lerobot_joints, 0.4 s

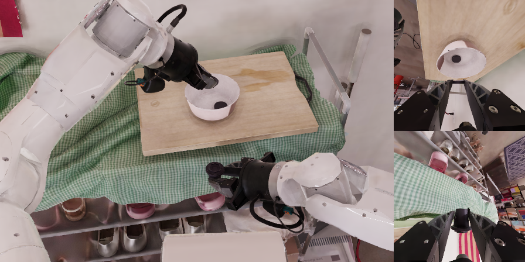R joints -26 -27 14 -124 -102 -30 7, 428 -14 298, 50 68 -54, -80 60 1, 28. L joints -5 -62 -14 -66 126 -58 44, 590 -2 418, 32 -59 -74, 87 49 -1, 29. Camera -159 28 1083, 67 0 -74, -1 -100 -1
{"right_j1.pos": -25.5, "right_j2.pos": -26.6, "right_j3.pos": 13.9, "right_j4.pos": -124.0, "right_j5.pos": -101.5, "right_j6.pos": -29.7, "right_j7.pos": 6.9, "right_grip.pos": 32, "left_j1.pos": -4.6, "left_j2.pos": -62.4, "left_j3.pos": -14.4, "left_j4.pos": -65.8, "left_j5.pos": 126.4, "left_j6.pos": -58.2, "left_j7.pos": 44.4, "left_grip.pos": 33}

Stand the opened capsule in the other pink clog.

{"right_j1.pos": -34.9, "right_j2.pos": -28.5, "right_j3.pos": 13.9, "right_j4.pos": -125.4, "right_j5.pos": -102.9, "right_j6.pos": -26.8, "right_j7.pos": 19.4, "right_grip.pos": 1, "left_j1.pos": -9.4, "left_j2.pos": -68.7, "left_j3.pos": -5.7, "left_j4.pos": -56.7, "left_j5.pos": 121.3, "left_j6.pos": -57.7, "left_j7.pos": 42.4, "left_grip.pos": 0}
